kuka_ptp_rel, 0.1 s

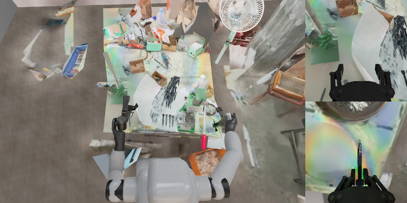R joints 47 40 -58 -28 36 52 32, 439 -499 8, 7 1 -100, 7 -100 0, 18. L joints -13 14 5 -103 -18 60 1, 565 216 257, 79 -13 -60, -15 -99 1, 72. Camera 54 48 1408, 42 0 -91, -2 -100 -1

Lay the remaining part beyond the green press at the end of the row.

R: PTP_REL {A1 -0.07, A2 0.01, A3 0.11, A4 -0.06, A5 0.09, A6 0.02, A7 -0.11}
R: GRIP(12.8)
